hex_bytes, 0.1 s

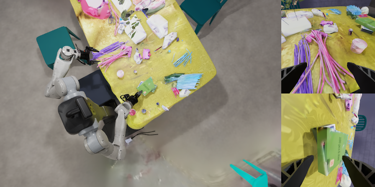R 11 1367 147, 56 53 63, 35 -85 40, 60. L -350 1298 458, 80 59 9, 13 -3 -99, 82. Camera 1429, 1 99 11, 100 -1 0

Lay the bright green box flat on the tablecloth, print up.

7FA7DB8187FA7F880051F800800800800800800000
